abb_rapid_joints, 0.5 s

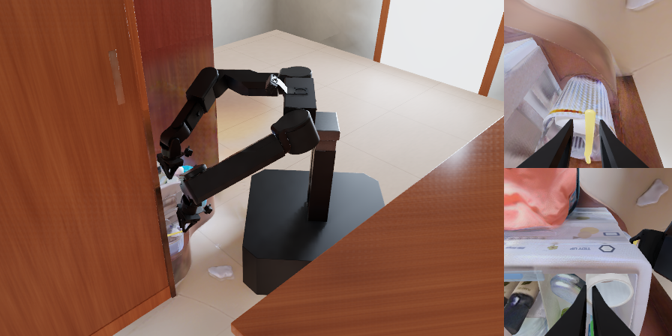R joints -87 5 113 -72 78 18 -57, 619 42 282, 10 10 -99, -73 68 0, 5. L joints 67 -23 -113 78 -4 -49 -29, 555 153 102, 31 10 -95, -55 83 -9, 26. Torso joints 300. Base. Camera 171 1504 1344, 6 -82 -56, -100 -7 0
T_ROB_R: MoveAbsJ [-86.8,5.0,113.3,-71.8,77.6,18.0,-57.4], vmax, fine, tool0;
T_ROB_R: g_MoveTo 5.1;
T_ROB_L: MoveAbsJ [66.8,-22.9,-113.1,77.9,-4.1,-49.4,-29.2], vmax, fine, tool0;
T_ROB_L: g_MoveTo 26.3;
Set_torso [300.0];
Set_base [0.0,0.0,0.0];

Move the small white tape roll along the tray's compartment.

T_ROB_R: MoveAbsJ [-90.8,6.1,111.5,-73.9,75.8,18.5,-60.7], vmax, fine, tool0;
T_ROB_R: g_MoveTo 0.0;
T_ROB_L: MoveAbsJ [66.8,-22.9,-112.8,78.0,-2.9,-50.0,-30.3], vmax, fine, tool0;
T_ROB_L: g_MoveTo 28.1;
